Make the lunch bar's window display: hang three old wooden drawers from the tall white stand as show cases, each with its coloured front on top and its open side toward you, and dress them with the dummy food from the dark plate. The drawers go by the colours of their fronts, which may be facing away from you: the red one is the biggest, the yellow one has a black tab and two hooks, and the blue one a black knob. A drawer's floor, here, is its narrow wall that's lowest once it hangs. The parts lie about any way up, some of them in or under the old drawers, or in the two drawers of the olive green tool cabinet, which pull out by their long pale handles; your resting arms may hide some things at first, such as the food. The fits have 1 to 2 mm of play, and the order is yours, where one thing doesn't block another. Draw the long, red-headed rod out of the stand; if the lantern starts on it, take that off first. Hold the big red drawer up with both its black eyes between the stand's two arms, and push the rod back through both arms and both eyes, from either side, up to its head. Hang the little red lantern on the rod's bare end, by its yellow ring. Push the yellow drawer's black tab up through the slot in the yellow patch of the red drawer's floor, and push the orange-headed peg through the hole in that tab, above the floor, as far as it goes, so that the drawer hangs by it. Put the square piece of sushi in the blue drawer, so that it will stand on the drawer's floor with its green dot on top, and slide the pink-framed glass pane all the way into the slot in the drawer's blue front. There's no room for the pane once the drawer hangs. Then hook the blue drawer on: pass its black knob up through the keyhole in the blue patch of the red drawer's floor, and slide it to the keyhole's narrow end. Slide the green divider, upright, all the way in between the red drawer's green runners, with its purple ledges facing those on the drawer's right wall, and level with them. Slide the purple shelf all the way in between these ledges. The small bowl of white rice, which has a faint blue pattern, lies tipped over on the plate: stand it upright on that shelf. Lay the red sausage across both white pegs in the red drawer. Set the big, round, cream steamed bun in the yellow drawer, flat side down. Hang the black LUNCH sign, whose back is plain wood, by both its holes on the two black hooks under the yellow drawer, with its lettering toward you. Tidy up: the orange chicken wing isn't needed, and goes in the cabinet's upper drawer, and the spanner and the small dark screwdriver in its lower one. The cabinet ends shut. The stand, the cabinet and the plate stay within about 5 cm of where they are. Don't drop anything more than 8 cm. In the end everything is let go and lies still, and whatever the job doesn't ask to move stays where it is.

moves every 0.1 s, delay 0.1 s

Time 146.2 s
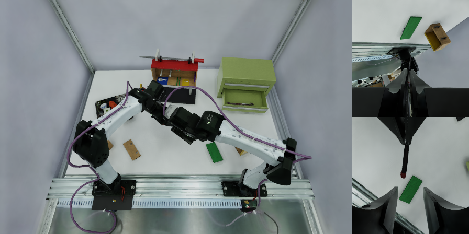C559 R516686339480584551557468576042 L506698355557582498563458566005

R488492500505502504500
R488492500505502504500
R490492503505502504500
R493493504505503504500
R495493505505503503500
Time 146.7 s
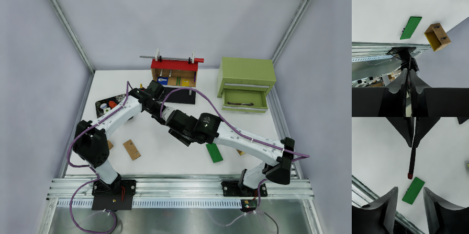C559 R513686337478583551556468576042 L506698355557582498563458566005

R495493505505503503500
R495493505505503503500
R495493505505502503500
R495494505504502503500
R495495504503501503500
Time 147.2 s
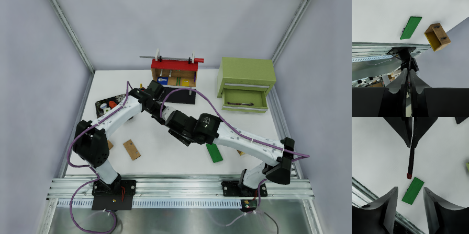C559 R513685338479582553558466575042 L506698355557582498563458566005

R495496504502501503500
R496497502
R497499501
hold
hold
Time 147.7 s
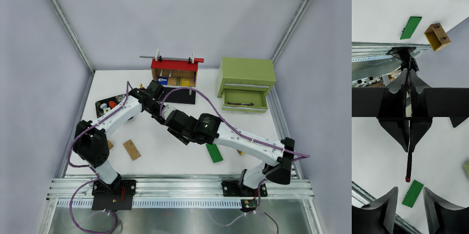C559 R512684339478580555559466573042 L506698355557582498563458566005

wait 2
R499503501
R498504503
R497509506
R496514509500500500500
R496518511
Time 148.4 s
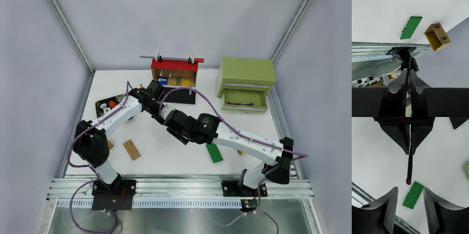C559 R511684339477580556560467573042 L506698355557582498563458566005

R498522511
R501522509499499497500
R502520508498498497500
R502518507498498497500
R503517506498498497500
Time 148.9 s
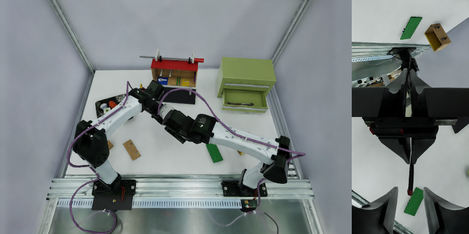C559 R508688342476579557561467572042 L506698355557582498563458566005

R503519505498498496500
R503520504497498496500
R503518503497498496500
R505517503497498496500
R505517502497498496500
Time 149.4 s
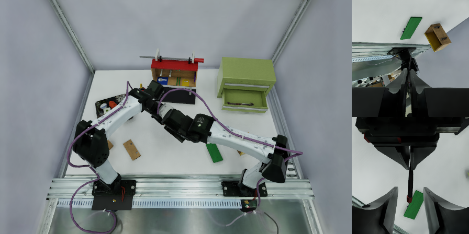C559 R508690344476578557562466571042 L506698355557582498563458566005

R506516501497498496500
R506514500497498496500
R506513500497498496500
R506513499497498496500
R505511499497498497460
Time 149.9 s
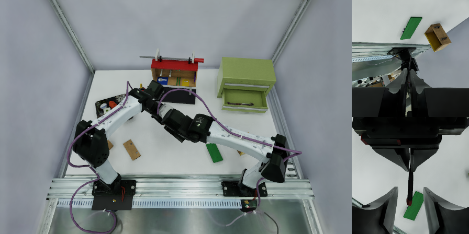C559 R508692345477579557561466572042 L506698355557582498563458566005

R503507499498498498460
R501503499499499499470
R501501500500499500493
R501501500500499500493
R501501500500499500493
